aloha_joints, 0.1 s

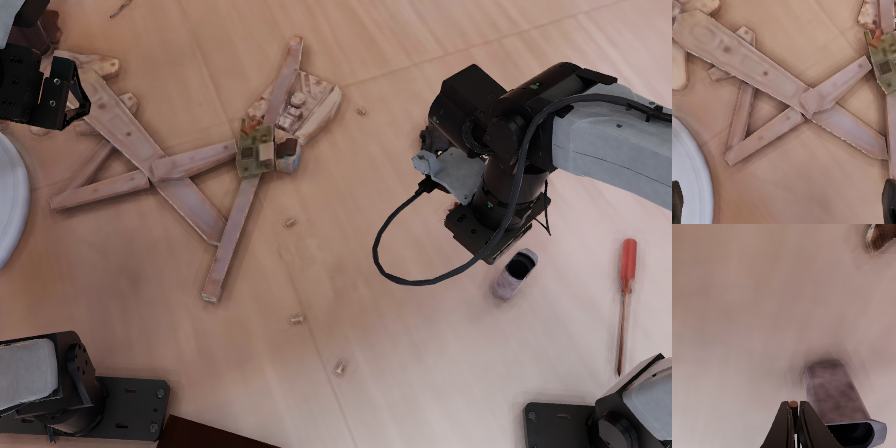R joints 39 87 63 -68 0 -7, 194 -152 100, -3 -1 -100, 72 -70 -1, 6. L joints 13 69 76 -70 11 21, 269 339 249, 48 -9 -87, -18 -98 0, 97. Camera -115 6 709, 48 2 -88, 6 -100 0
[0.221, 1.200, 1.332, -1.229, 0.191, 0.358, 0.99, 0.676, 1.525, 1.107, -1.178, -0.008, -0.120, 0.06]

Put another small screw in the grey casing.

[0.221, 1.200, 1.332, -1.229, 0.191, 0.358, 1.00, 0.606, 1.432, 1.042, -1.195, -0.006, -0.240, 0.00]
